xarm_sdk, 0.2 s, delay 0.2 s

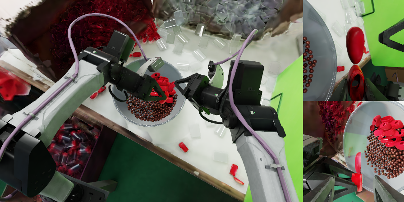R 396 -6 239, 31 74 -60, -2 -63 -78, 44. L 366 50 200, 7 -83 -55, -30 -54 79, 19. Camera 153 1 752, 32 12 -94, 33 -94 -1
right.set_servo_cartesian([395.6, -6.4, 239.5, -127.8, -10.2, -14.9])
right.set_gripper_position(421)
left.set_servo_cartesian([366.3, 50.4, 200.2, 124.9, -16.8, -6.7])
left.set_gripper_position(176)

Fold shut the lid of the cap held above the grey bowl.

right.set_gripper_position(414)
left.set_servo_cartesian([366.2, 50.5, 198.2, 124.6, -16.4, -6.7])
left.set_gripper_position(110)
